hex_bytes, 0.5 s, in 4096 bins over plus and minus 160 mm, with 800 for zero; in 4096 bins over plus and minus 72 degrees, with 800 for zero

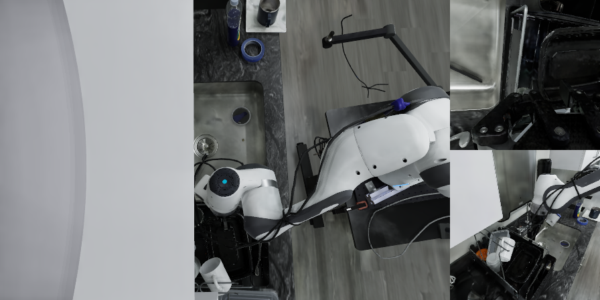R -22 986 -43, -4 97 -25, 16 -24 -96, 35. Camera 1205, -1 98 18, 100 1 0

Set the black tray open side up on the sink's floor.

8077FA816800800800998
